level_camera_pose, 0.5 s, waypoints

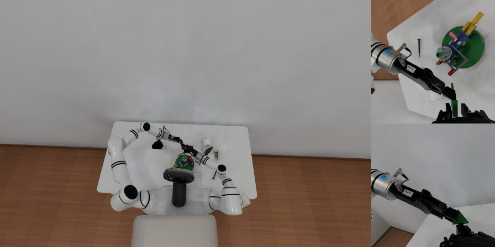R -4 1268 561, -75 20 63, 62 56 56, 8. L -29 1243 581, 63 77 9, -76 60 26, 23. Camera 1473, 1 86 50, 100 -1 0
R499817390425520563562556556008 L493811395563577509424560526023

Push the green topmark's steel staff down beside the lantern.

R499817390425520563562556556000 L495813396563577509424560526019
